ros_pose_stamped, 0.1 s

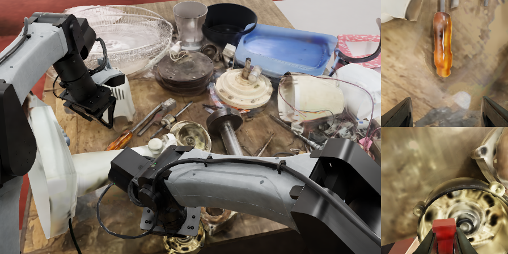R 186 -33 69, 19 -3 -98, -18 -98 -1, 16. L 432 140 130, 1 -16 -99, -55 -82 13, 60. Camera -99 -53 681, 67 -3 -74, -4 -100 0
right_pose: {position: {x: 0.1860, y: -0.0326, z: 0.0689}, orientation: {x: 0.991, y: -0.089, z: 0.098, w: 0.005}}
right_gripper: {position: 0.0160}
left_pose: {position: {x: 0.4323, y: 0.1404, z: 0.1301}, orientation: {x: 0.954, y: -0.288, z: 0.028, w: 0.074}}
left_gripper: {position: 0.0597}

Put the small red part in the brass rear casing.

right_pose: {position: {x: 0.1866, y: -0.0288, z: 0.0546}, orientation: {x: 0.992, y: -0.094, z: 0.087, w: 0.003}}
right_gripper: {position: 0.0000}
left_gripper: {position: 0.0600}
